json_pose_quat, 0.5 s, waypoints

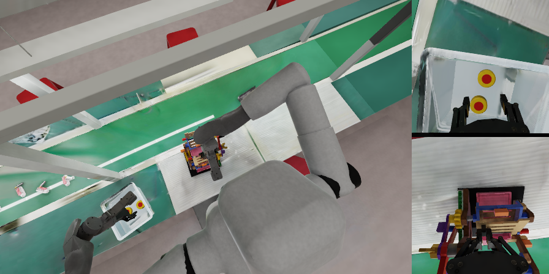R 271 6 132, -8 1 -100, 12 99 0, 8. L 223 450 88, 11 -25 -96, -92 -38 -1, 57. Camera 129 95 1014, 26 -13 -96, -45 -89 0
{"right": {"position": [0.271, 0.006, 0.132], "rotation": [0.040, -0.060, -0.997, -0.001], "gripper": 0.008}, "left": {"position": [0.223, 0.450, 0.088], "rotation": [0.072, 0.823, -0.551, 0.115], "gripper": 0.057}}

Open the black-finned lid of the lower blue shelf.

{"right": {"position": [0.300, 0.002, 0.141], "rotation": [0.005, -0.063, -0.998, 0.000], "gripper": 0.005}, "left": {"rotation": [0.073, 0.824, -0.551, 0.115]}}
